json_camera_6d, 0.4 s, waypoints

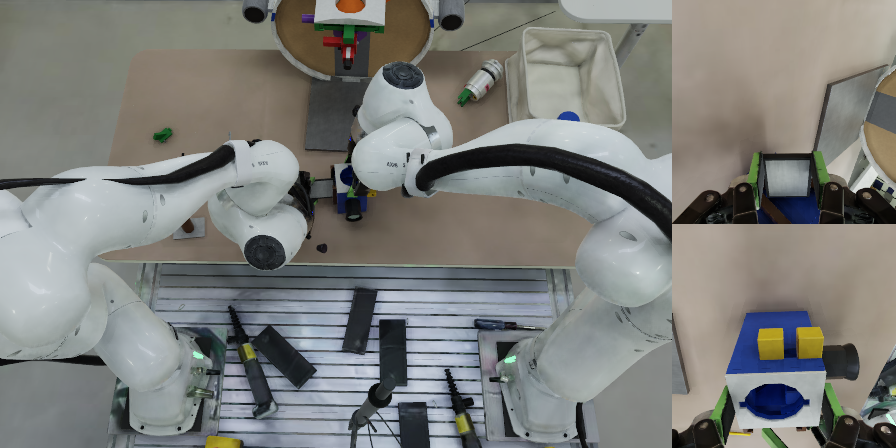R 35 -99 1221, -20 43 88, 9 90 -42, 72. L -58 -73 1250, 17 -35 92, -8 -94 -34, 43. Camera 1165, -1 -42 -91
{"right": {"position": [0.035, -0.099, 1.221], "rotation": [0.977, 0.007, 0.214, 0.086, 0.902, -0.424], "gripper": 0.072}, "left": {"position": [-0.058, -0.073, 1.250], "rotation": [-0.982, 0.015, 0.187, -0.080, -0.935, -0.344], "gripper": 0.043}}

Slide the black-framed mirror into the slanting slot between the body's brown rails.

{"right": {"position": [0.035, -0.099, 1.221], "rotation": [0.977, 0.007, 0.214, 0.086, 0.902, -0.424], "gripper": 0.032}, "left": {"position": [-0.045, -0.074, 1.251], "rotation": [-0.983, 0.013, 0.184, -0.077, -0.936, -0.343], "gripper": 0.003}}
